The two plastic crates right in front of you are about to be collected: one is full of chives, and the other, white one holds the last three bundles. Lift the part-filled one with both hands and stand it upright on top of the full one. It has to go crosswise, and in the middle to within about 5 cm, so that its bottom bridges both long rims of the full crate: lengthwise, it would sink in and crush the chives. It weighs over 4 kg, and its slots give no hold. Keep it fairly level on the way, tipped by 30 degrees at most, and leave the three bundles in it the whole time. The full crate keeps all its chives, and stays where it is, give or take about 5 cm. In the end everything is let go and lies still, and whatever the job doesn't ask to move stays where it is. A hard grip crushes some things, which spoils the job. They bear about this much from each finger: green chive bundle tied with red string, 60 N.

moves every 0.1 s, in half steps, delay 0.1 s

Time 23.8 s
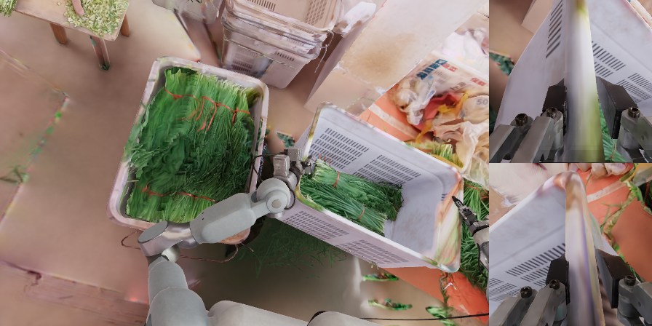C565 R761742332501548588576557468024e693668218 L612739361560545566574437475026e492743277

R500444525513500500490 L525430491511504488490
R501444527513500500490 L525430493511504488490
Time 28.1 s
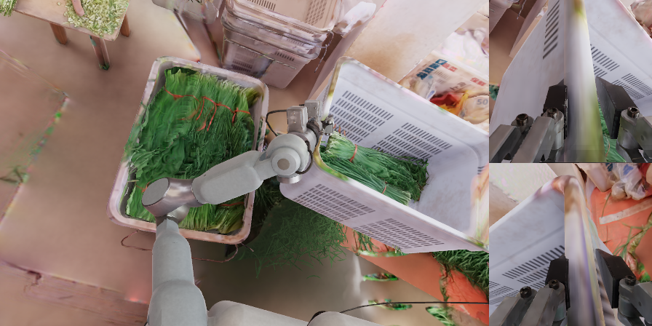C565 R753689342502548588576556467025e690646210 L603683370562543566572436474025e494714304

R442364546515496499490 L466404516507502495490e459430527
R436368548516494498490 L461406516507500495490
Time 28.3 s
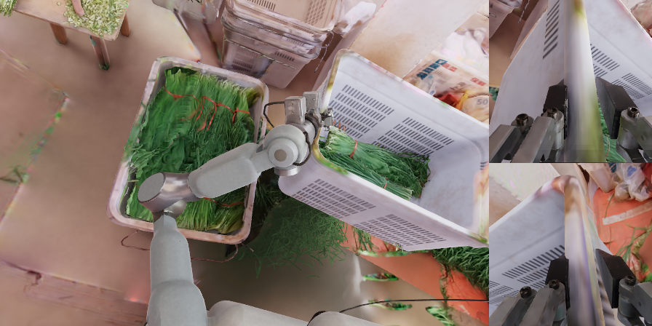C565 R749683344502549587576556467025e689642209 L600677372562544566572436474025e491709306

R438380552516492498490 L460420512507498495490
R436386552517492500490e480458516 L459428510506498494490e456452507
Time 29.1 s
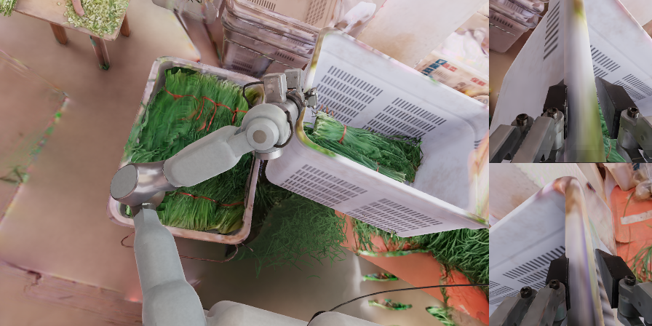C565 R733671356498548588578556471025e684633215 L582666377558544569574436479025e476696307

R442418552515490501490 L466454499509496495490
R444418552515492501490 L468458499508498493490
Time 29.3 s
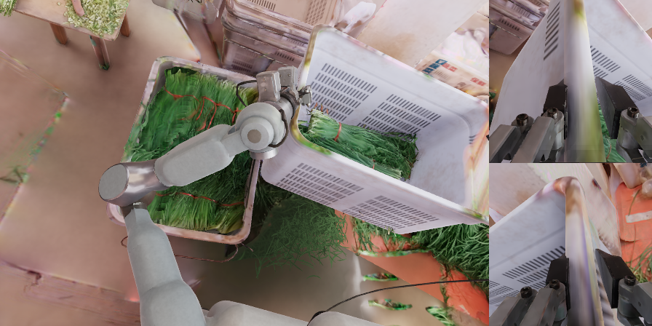C565 R729670360496549587578556473024e684632217 L577665378556544571575437480025e471693306

R444420552516492503490 L468460499506498494490
R443422554516490503490 L465460497506496494490e459474485
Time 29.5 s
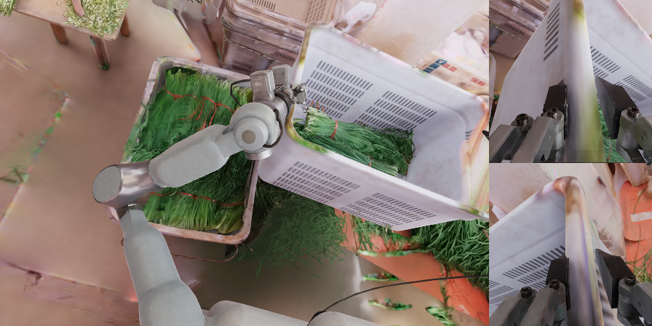C565 R725670363494549587579556474025e683632220 L573664378554543572575437481025e468692305

R441422555518490502490 L465462497506496494490e453470483
R440420553517490500490 L465460497509496495490
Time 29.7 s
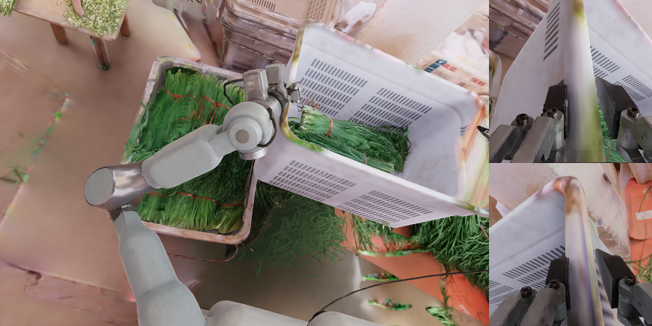C565 R721670366492549587579556476025e682631222 L569664378553544573575436483025e464691303

R440420551518492502490 L466460499509496495490
R438422552516492503490 L463462498507496495490
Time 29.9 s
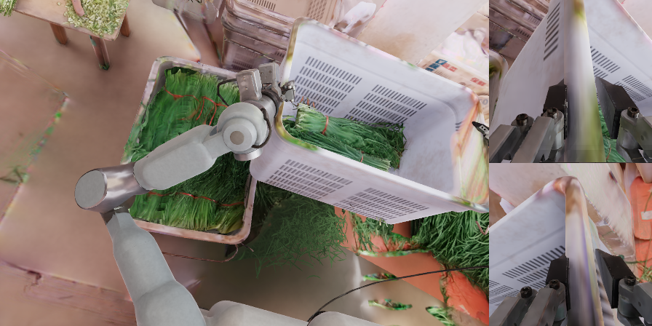C565 R718669370491549587580556478025e681631225 L565663379551543574576437485025e460689302

R436422552516490503490 L463464498506498494490e463482479
R439424549516490503490e493500522 L466466499506498494490e460480478
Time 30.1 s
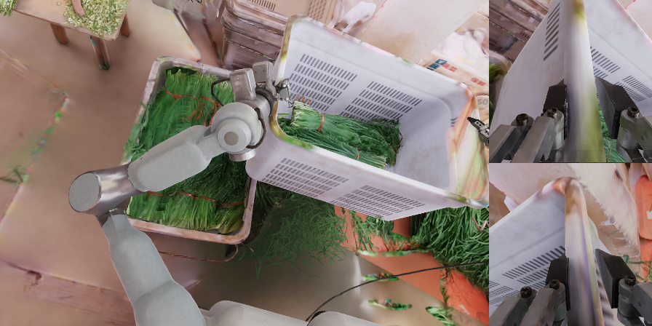C565 R713669373489548587580556479025e680630227 L560663379550543575576437486025e457689300

R453422540516492503490e498504511 L478464499507498495490
R461422533516494503490 L489464498507500495490
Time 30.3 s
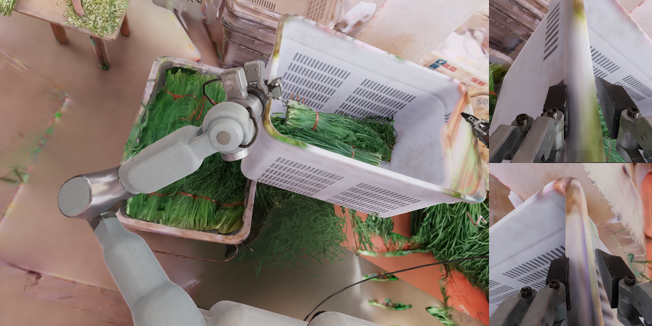C565 R709669376487549586581556481024e679631229 L556663379549543576576437488025e454687298

R464422530516496503490 L492466496506500494490
R462424530516494503490 L490468497506500494490
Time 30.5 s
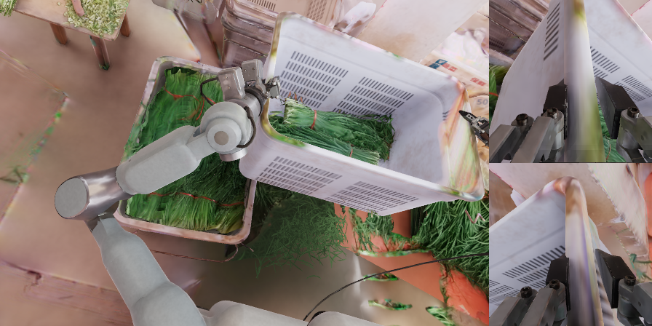C565 R708669377486549586581556481024e679631230 L555663379548543576576437488025e452687297

R462422530516494503490 L490466497507500495490e479482488
R469422526517496505490 L497464497507502495490e481478490
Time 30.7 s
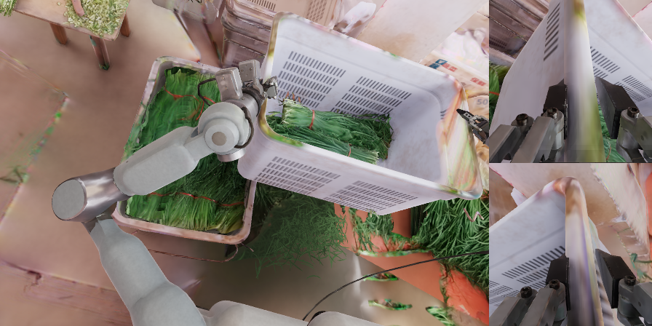C565 R706669378486549586581555482025e679631231 L553663379547544577576437489025e451686296

R470420523517496505490 L497462499509502495490
R470420523517496505490 L497464499508502493490
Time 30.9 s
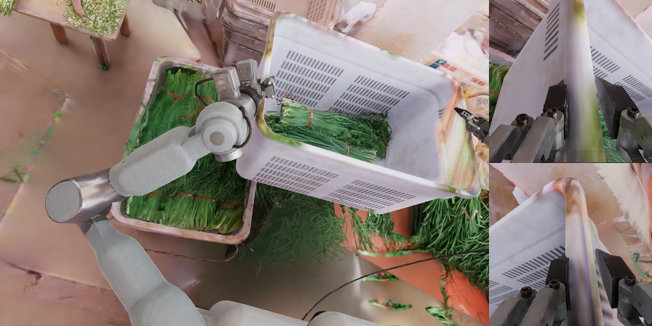C565 R705669379485549586581556482025e679631232 L552663379547544577577437489025e449685295

R469422526516496503490e501502502 L495466498506500494490
R469424526516496503490e501504502 L497468497506500494490
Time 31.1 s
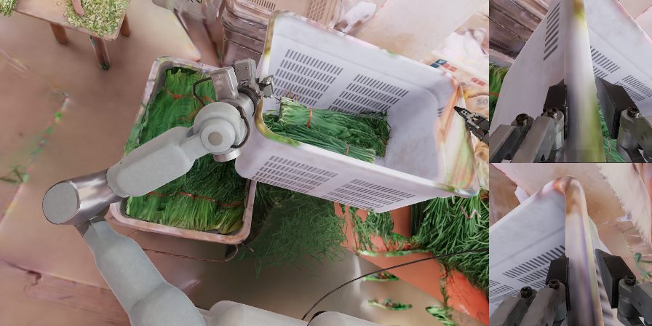C565 R704669380485549586581556483025e679632232 L551663379547543577577437489025e448684294

R473424520517496505490 L503466497507502495490
R476424517517496505490 L505466496507502495490
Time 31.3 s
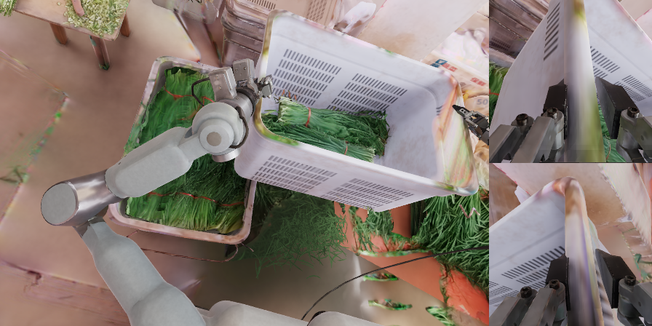C565 R703669381485549586581555483025e679633233 L550663379546543577577436490025e448684293

R478424516517496505490 L508466497507502495490
R478424516517496505490 L508466497507502495490
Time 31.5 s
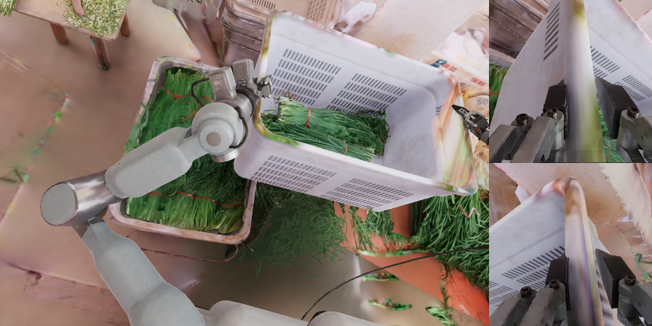C565 R703669381485549586581556483025e679633233 L550663379546543577577437490025e448684293

R479422514517496505490 L508466497507502495490
R479422514517496505490 L508464497506502494490
R479422514516496503490 L508464497506502494490
R479422514516496503490 L508466497507502495490
R476420517516498503490 L494466502507502495490
R473420518516498503490 L483468506507500495490
R454420525517498505490 L465468510507500495490
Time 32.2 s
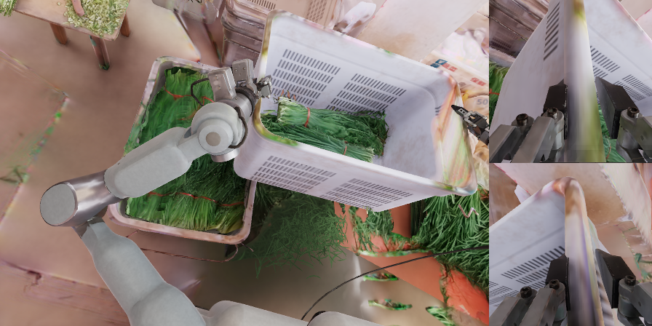C565 R702670381485549586581555483025e679633233 L549663379546544577577437490025e447684293

R443418531518498504490 L456466513506498494490
R427418539518496502490 L441464519506498494490
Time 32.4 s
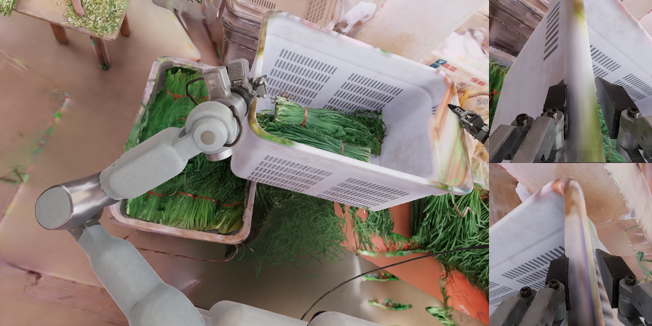C565 R699670382485549586581556482025e679632233 L546664380546544577577437490025e445684291

R417418540516496503490 L431464522508498493490
R437418533516496503490e499500503 L453464517508498493490
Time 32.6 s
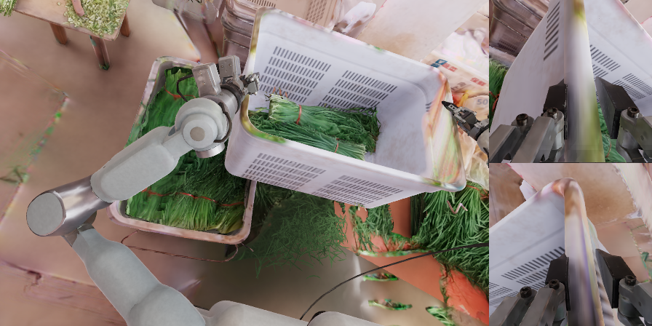C565 R694670385485549586581556483025e678632233 L540664381546544577577437490025e441684287

R437418531516496503490e501504502 L454462514506498494490
R430420535517496505490 L449466512506500494490
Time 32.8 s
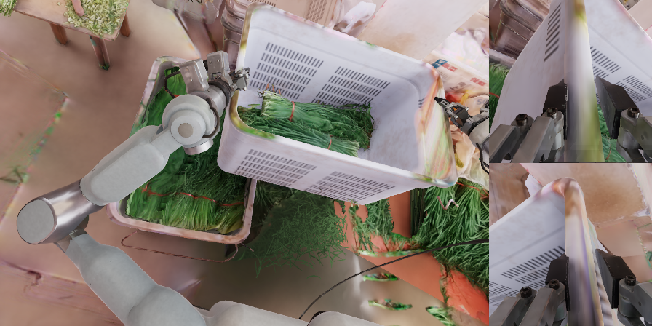C565 R689670387485549586582555483025e678632234 L535664383545543578577437491025e438684284

R439424530517496505490 L458468513507498495490
R433426532515494505490 L453464512507496495490e487502481
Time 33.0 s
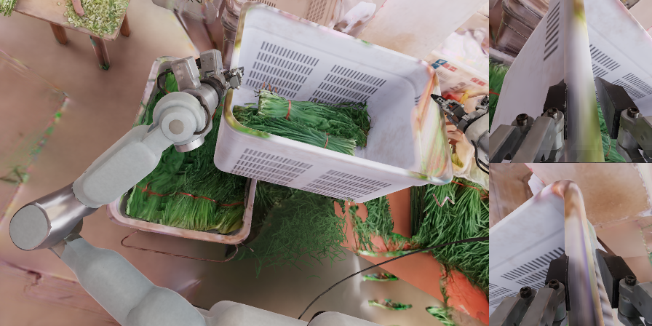C565 R684669389484548586582555484025e678632235 L530664384545543578577437491025e436683281

R427424534515494505490 L450466509506498494490
R414422539517494505490e495506517 L436468510506498494490
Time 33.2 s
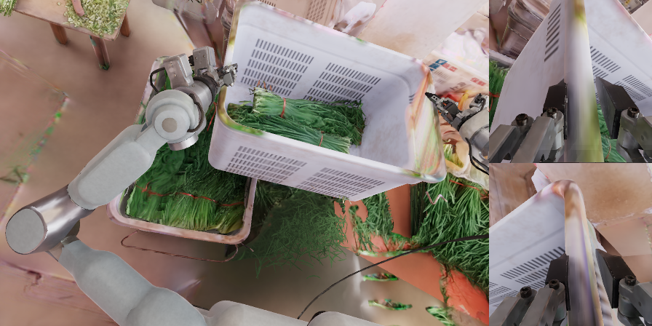C565 R680670390484549586582555484025e677632236 L526664385544543579577437492025e435683279

R410424538515494505490e497510516 L433464509506496494490
R413424535515492507490 L438462505506496494490
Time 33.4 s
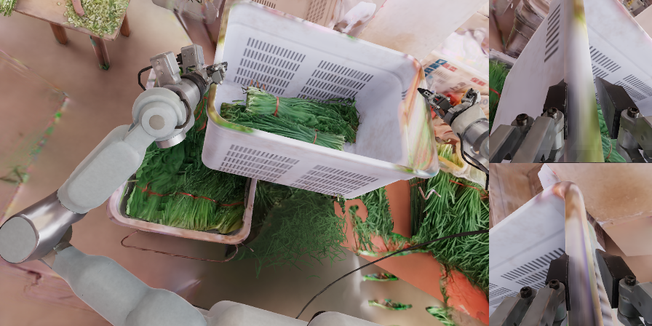C565 R674670393483549586582555485025e676633238 L519665385543544579577437493025e432683275

R418424533515494507490 L444464503506496494490
R423424529515494507490 L447466500506496494490
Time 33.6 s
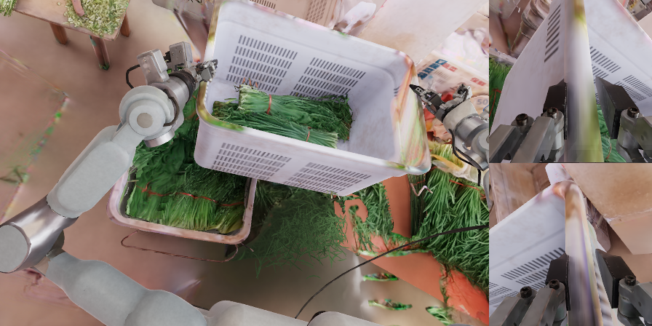C565 R667670395481549585582555487025e676634240 L513664386542544580578437494025e429681271

R423424527515494505490e495506515 L448466497506496494490
R426422524515494505490e498510513 L450464497507498495490
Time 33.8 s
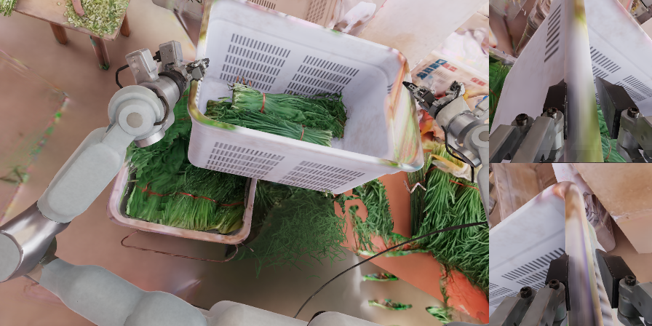C565 R662670397480549585582555488025e675634242 L508665385540544580577437495025e427680267

R426422524515492507490 L452464496509498495490
R429422521515492507490 L456464495508498493490
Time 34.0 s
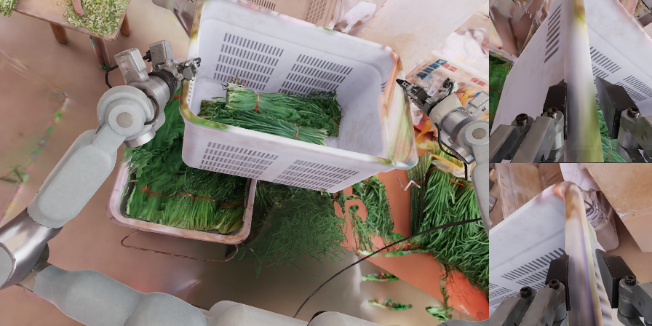C565 R657670398479549585583555489025e675636244 L503665385539544581578437496025e425678263

R433422520515494505490 L457464492506496494490
R434424517513494506490 L459464491506496494490
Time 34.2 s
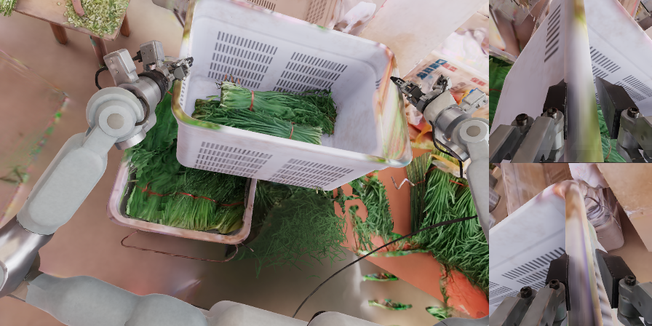C565 R652670400478548585583555490025e674635245 L498665384539543581577437497025e423676258

R431424516513494506490e498510511 L459464491507498495490
R433424515515494507490e501516510 L459464491507498495490
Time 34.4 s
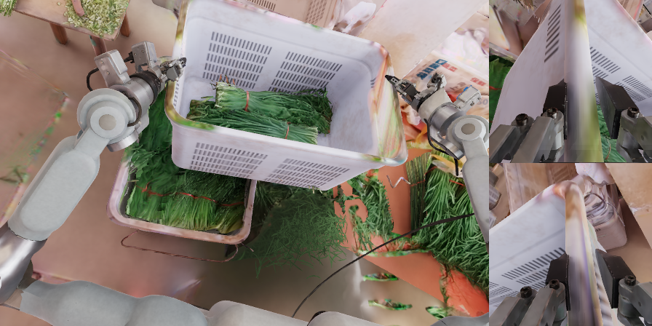C565 R648670401477549584583555491025e673636246 L494665383538543582577437498025e421673254

R433426513513494508490 L461468491507498495490
R436426510513494508490 L462470490506498494490
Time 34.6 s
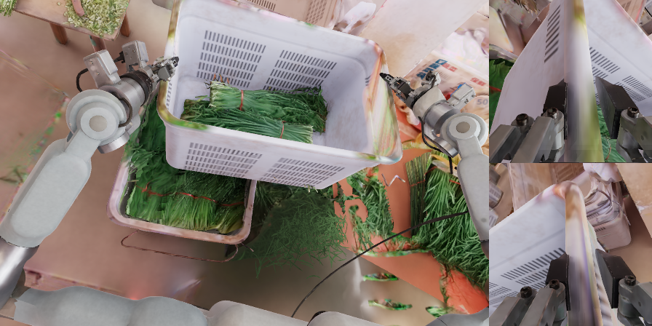C565 R643670401476548584583555492025e673638248 L489664382537543582578437498025e420671250

R436422510513494508490 L462470490506496494490
R436424510513494508490e497506510 L462468488507496495490
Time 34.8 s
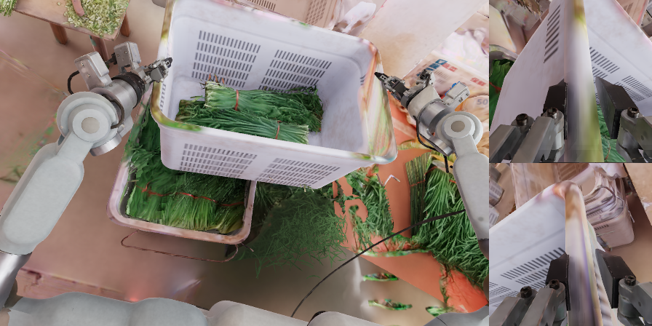C565 R639670401475549584583555493025e673638249 L486664381536543583578437499025e419668245

R434424511513494506490e498510511 L460470489507498495490e495462451
R433426509513494508490 L460470489507498495490e497460450
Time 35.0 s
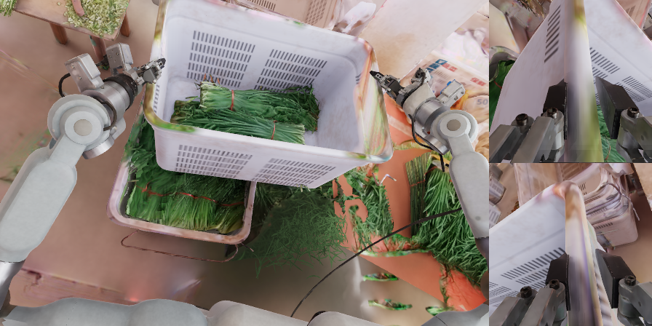C565 R635670402474549583583555494025e672639250 L482664380535543583578437500025e418665241

R434426506513496508490 L460468489507498495490
R432424505513496508490 L459464487507498495490
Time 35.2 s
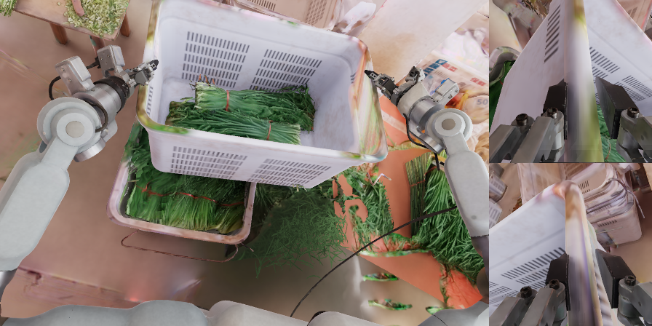C565 R630670402473549583583555494025e672640251 L478665378534543583578437501025e418661236

R429424504513494506490 L457466488506496494490
R429424504513494508490e495508510 L456466488507496495490
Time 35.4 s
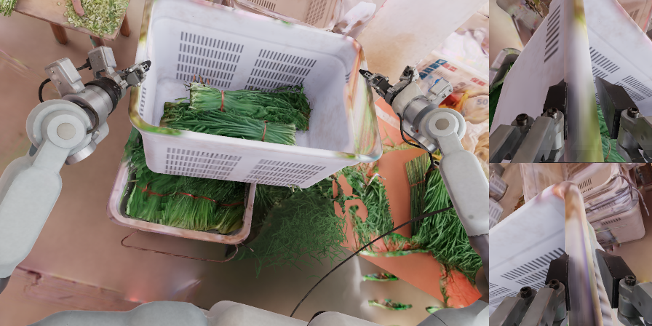C565 R626671402473549583583555495025e671640252 L473665377533543584578437502025e418659232

R427422503513494508490e498514511 L454466489507498495490
R422426500514494510490 L449464488509498495490
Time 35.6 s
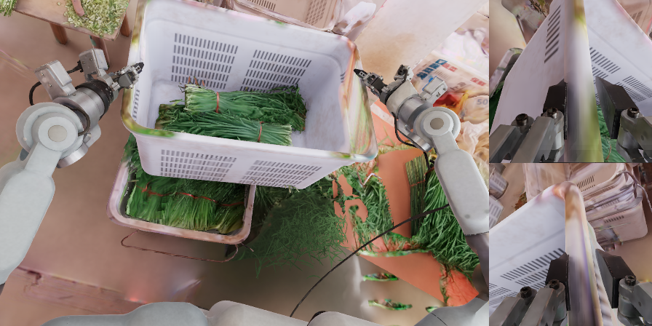C565 R622671402472549583584555495025e671641253 L469665375532544584578437503025e418657228

R421430498513494508490 L447466489509498495490e508472457
R420434495513496508490 L445468488509498495490e509470459
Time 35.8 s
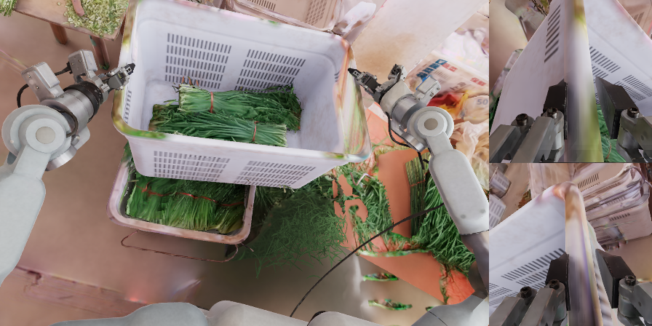C565 R617671402471548583583555496025e671643255 L464666374532544584578437503025e419655225

R417438493511496507490 L443472488507498495490
R420446490511496507490e495516515 L444482492507498495490
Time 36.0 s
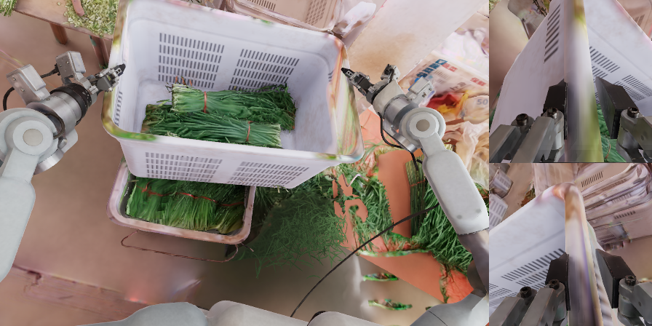C565 R611671401471548583583555497025e670643256 L459666372532543584578437503025e420652221

R424448489513496506490e498524513 L449484495509500495490
R433456490512496511490 L459488498509500495490e509480478
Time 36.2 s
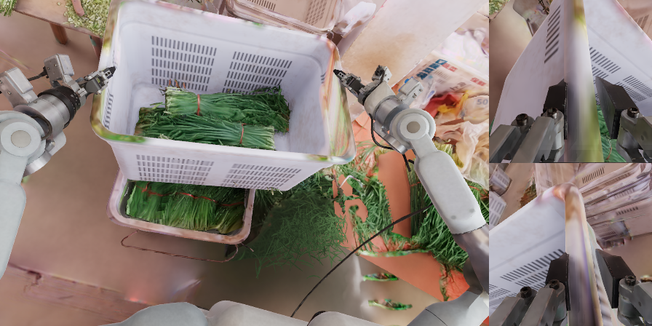C565 R606673400472549583584554497025e669644257 L453668371531544584578437504025e420651218

R444462490512496509490 L468494499509502495490e510474481
R453468493511498507490 L479502501509500495490
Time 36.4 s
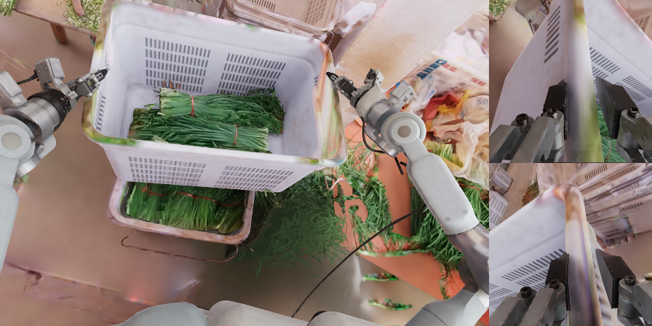C565 R602676399471548583583555497025e670647258 L449670370532543584578437503025e421650217

R460470495511498507490e504522505 L484506502507500495490
R468460499511496507490e504522505 L494488500507500495490
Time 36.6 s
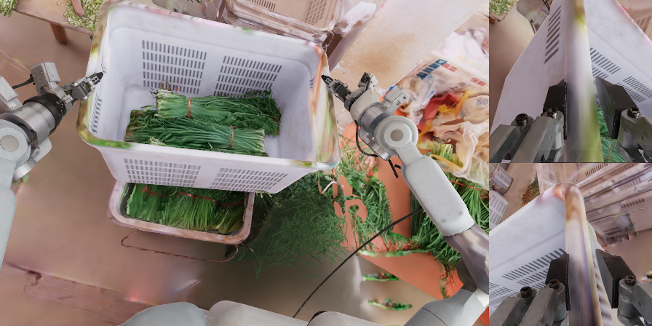C565 R599678398472548583583555497025e670649258 L447674370531543585578437503025e421648216

R468460499511496507490 L496480501509502495490e508478493
R468470499509498507490 L494480502509502495490e510472492
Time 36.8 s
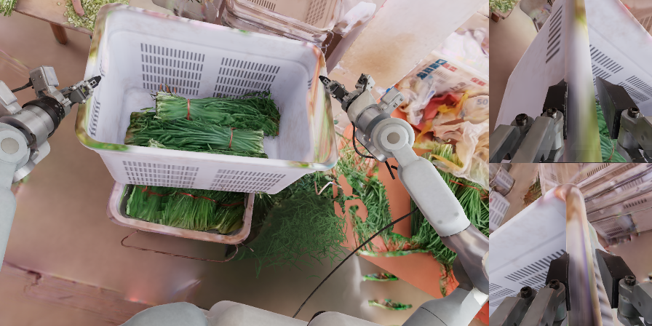C565 R598679398471547584583555498025e670651259 L446677369531543584578437504025e422648215

R468472499506496506490 L492482503507500495490
R471480495504496505490 L494480502506500498490
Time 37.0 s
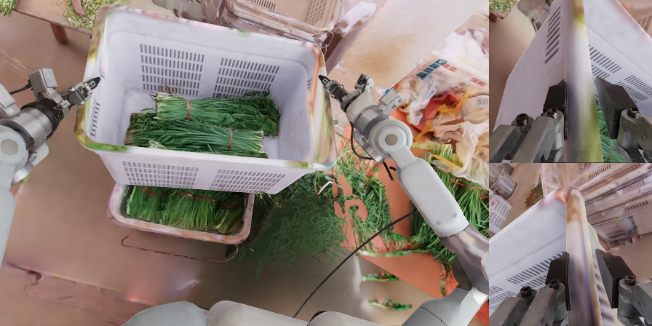C565 R598678398472545585583556498025e670652259 L445678369532543585577436503025e422645215

R473486495e498514507 L494480502
R473492495501496504490e498518507 L494480502506500498490e508476499
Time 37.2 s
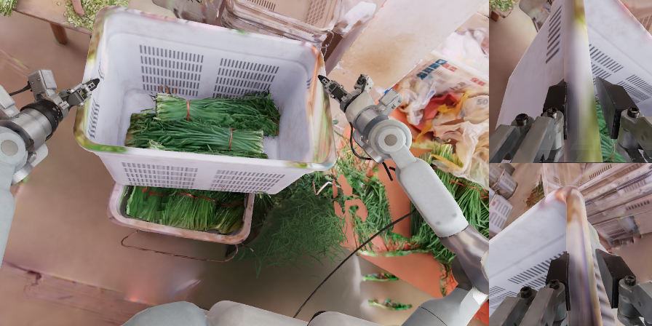C565 R597678397471545585583556498025e670652259 L444679369532543584578437503025e423644215

R475498494 L494478502503500497490e511470500
R479504495498496501490 L495478504
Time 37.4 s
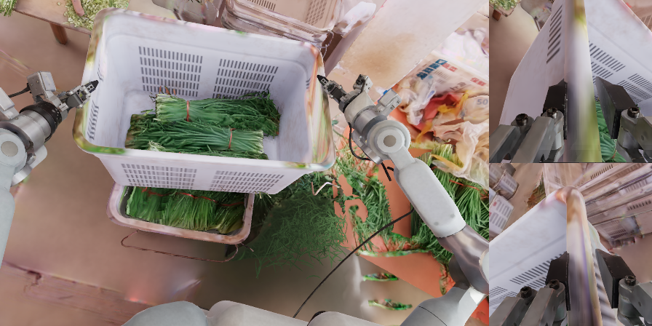C565 R596678397471544585582557499025e670654260 L443681368531544584578437504025e423643214

R481508494 L495476504
R479508495 L495476504
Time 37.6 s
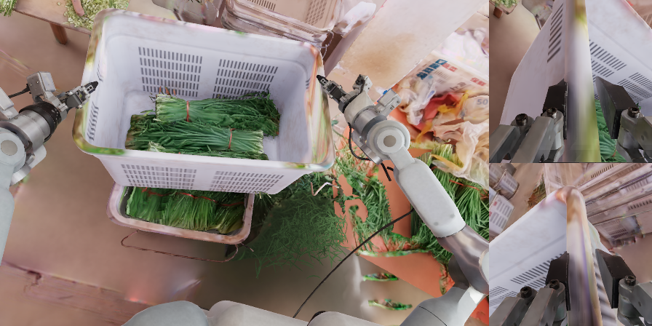C565 R596678397471544585582557499025e670654260 L443681368532545584578437504025e424641215

R479508495 L495474504e508480499
R480506497 L496474506e506480500
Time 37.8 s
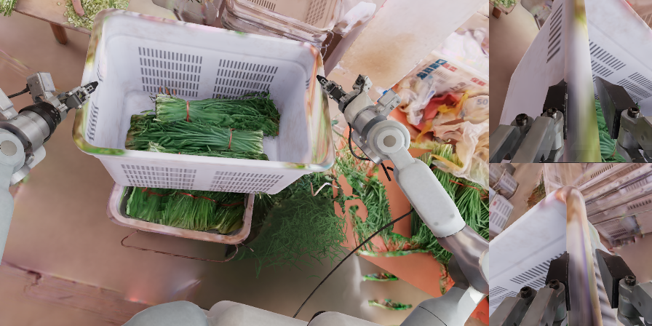C565 R596678397471545585582557499025e670654260 L443681368532544584577437504025e424641215

R480506497 L496476506
R480506497 L496474506
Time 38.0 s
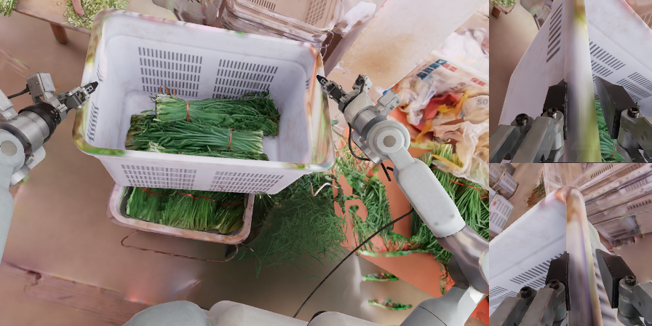C565 R596678397471545585583556498025e670654260 L443681368532544584577437504025e425639215

R480506497 L496474506
R480506497 L496474506
R480506497 L496474506
R480506497 L496474506
R496504499498500501490 L492490503500498500490
R511500502500504500490 L489508500496498501490
